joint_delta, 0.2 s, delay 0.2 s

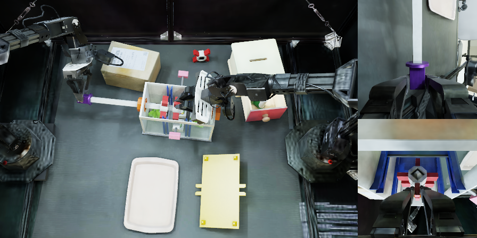R joints -19 0 33 24 18 149, 116 -26 133, 8 64 -76, -99 12 0, 9. L joints 59 12 25 -27 92 69, 152 273 106, -72 -10 -69, -70 8 71, 24. Camera -308 -24 1066, 37 0 -93, 0 -100 0

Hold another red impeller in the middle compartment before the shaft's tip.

R500500500500500500491 L485503484488497483476
